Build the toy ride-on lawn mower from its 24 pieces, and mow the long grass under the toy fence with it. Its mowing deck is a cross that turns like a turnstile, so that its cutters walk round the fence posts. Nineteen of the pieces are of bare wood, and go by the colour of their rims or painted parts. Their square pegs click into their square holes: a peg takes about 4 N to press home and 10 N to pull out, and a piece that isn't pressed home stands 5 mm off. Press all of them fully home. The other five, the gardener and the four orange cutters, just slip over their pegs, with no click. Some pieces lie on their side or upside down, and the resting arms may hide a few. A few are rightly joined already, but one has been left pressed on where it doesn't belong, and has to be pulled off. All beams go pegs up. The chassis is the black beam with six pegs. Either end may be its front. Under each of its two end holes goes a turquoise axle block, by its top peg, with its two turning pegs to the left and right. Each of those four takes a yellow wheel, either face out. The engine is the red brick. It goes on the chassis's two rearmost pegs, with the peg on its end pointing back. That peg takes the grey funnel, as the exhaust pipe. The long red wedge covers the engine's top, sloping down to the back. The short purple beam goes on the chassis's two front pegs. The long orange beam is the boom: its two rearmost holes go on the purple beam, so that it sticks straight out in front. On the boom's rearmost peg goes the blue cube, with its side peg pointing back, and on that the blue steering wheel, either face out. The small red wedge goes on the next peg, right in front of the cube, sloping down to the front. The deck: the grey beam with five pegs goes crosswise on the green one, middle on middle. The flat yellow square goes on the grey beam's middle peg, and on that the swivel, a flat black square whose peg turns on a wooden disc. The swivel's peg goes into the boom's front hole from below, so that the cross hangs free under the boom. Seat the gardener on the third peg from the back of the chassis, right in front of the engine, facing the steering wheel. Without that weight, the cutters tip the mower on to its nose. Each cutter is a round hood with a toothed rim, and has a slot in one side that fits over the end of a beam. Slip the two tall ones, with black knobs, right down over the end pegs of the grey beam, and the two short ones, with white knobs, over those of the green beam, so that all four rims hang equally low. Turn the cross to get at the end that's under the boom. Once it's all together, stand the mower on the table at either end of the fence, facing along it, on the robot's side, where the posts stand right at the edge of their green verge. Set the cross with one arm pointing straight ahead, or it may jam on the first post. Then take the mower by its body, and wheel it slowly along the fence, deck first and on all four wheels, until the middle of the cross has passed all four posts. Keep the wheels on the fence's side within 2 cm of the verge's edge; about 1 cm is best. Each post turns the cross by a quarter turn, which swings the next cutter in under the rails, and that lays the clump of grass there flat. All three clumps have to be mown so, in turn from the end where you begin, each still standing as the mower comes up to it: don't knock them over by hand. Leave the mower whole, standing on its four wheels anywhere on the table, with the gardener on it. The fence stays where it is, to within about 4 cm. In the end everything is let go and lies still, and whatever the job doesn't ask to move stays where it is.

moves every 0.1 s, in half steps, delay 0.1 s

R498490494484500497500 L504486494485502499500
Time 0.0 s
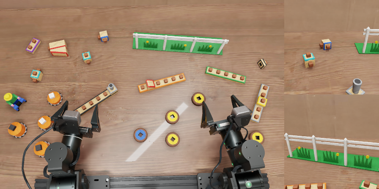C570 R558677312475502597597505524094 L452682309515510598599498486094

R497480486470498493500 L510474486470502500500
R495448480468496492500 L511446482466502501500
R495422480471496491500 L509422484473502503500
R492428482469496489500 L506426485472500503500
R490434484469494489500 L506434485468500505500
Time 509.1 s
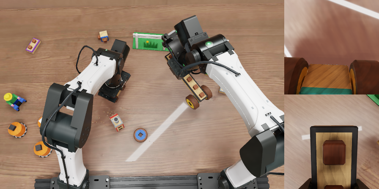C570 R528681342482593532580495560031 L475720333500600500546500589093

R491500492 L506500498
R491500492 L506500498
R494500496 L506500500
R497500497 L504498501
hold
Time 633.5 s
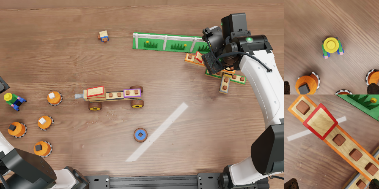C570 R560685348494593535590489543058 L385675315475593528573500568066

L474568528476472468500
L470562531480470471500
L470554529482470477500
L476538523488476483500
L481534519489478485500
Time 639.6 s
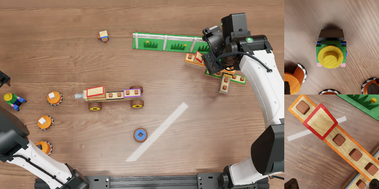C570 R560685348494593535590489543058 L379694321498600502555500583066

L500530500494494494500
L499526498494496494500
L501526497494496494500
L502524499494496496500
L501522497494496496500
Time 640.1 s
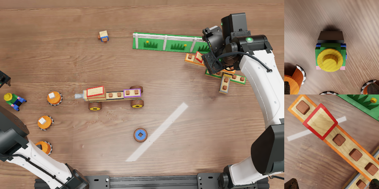C570 R560685348494593535590489543058 L379696322498600501555500584066

L501518497496496495500
L502512499
L500504500
hold
hold
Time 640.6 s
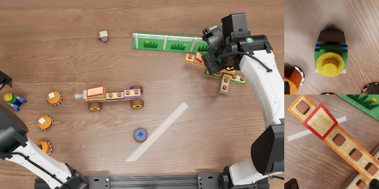C570 R560685348494593535590489543058 L379698322500600500553500585066

hold
L502474495510508509500
L509450489518516517500
L518420483525524525500
L520386485533530535500
L520380485532532538500
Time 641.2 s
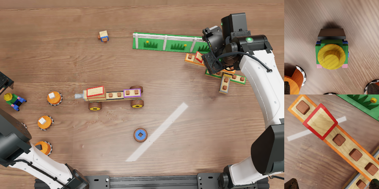C570 R560685348494593535590489543058 L381692320491599510559498581066

L523392480527534537500
L521408480523532537500
L523418480520530535500
L516440484513522525500
L509462490507516515500
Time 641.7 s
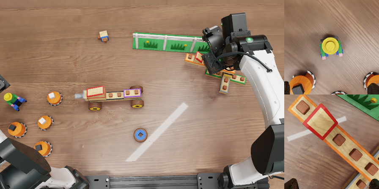C570 R560685348494593535590489543058 L384675316474592529571498570066

L505482496503510508500
L504488499502508506500
L504488499502506506500
L504488499502506506500
L504486499502504506500
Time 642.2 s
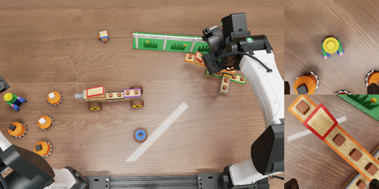C570 R560685348494593535590489543058 L384675316473592529574500568066

L502486499504502505500
L500490500
L502496499
hold
hold
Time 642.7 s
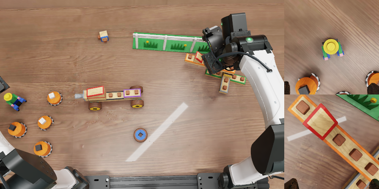C570 R560685348494593535590489543058 L384673316472591531574500567066

hold
L494522506492492488500
L487544513484486478500
L477562520480478471500
L469566527479472469500
L471560527480468471500
L472552529481470475500
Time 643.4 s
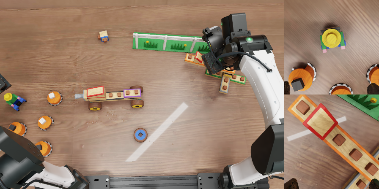C570 R560685348494593535590489543058 L383685317487598514567498574066

L477538525488476483500
L480534522489478487500
L483530518490480489500
L483530518490482489500
L486530515490484489500
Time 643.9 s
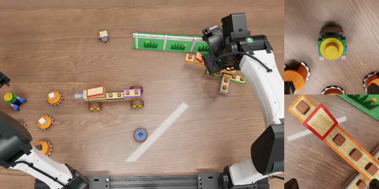C570 R560685348494593535590489543058 L380692320496600504558499581066

L489526512494488494500
L491524510497490497500
L492524509497492499500
L494528506497494497500
L496534506496494495500
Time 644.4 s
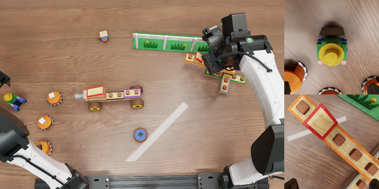C570 R560685348494593535590489543058 L379694321498600502555500584066

L499534503494494494500
L500532500494496494500
L500528500494496496500
L500524500496496495500
L500524500496496495500
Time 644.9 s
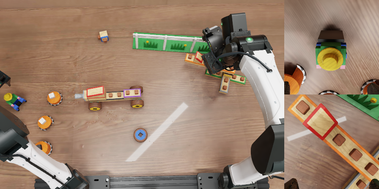C570 R560685348494593535590489543058 L379695322498600502555500584066

L502524499496496495500
L502522499496496495500
L502516499
L500506500
hold
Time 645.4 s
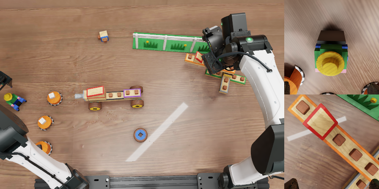C570 R560685348494593535590489543058 L379698321500600499553501585066

hold
hold
L504474494509508508500
L509448489517516518500
L518418483526526527500
L518384485533532535500
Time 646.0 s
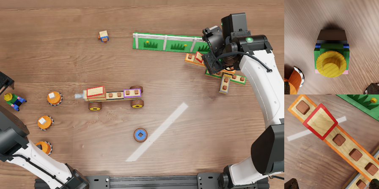C570 R560685348494593535590489543058 L380697320496600504556499583066

L520378485532534538500
L523390480527534537500
L522408478522532535500
L520414478520530535500
L514438485515522525500
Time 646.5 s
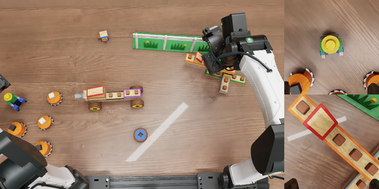C570 R560685348494593535590489543058 L383678317476593526570498572066

L509460490507514515500
L505480496503510508500
L503486497502506506500
L503486497502506506500
L504486499502506506500
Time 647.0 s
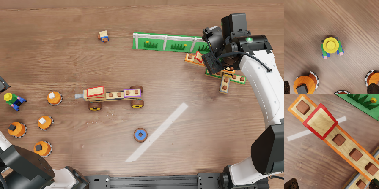C570 R560685348494593535590489543058 L384675316474592529573499568066

L502484499502504506500
L502484499504502505500
L500488500
L500496500
hold
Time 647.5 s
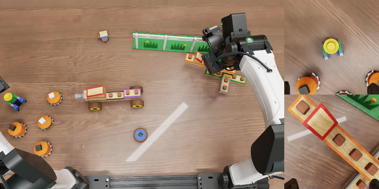C570 R560685348494593535590489543058 L384673316472591531574500567066

hold
hold
hold
L494522506492492490500
L487544513484484478500
L479562520477478470500
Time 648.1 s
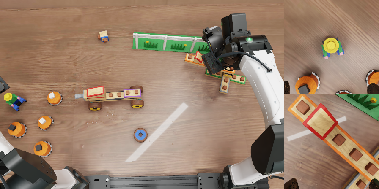C570 R560685348494593535590489543058 L385675315476593527573499568066

L471566527479472469500
L471560527480468471500
L473552526481470475500
L477536525488476483500
L482532521489478487500
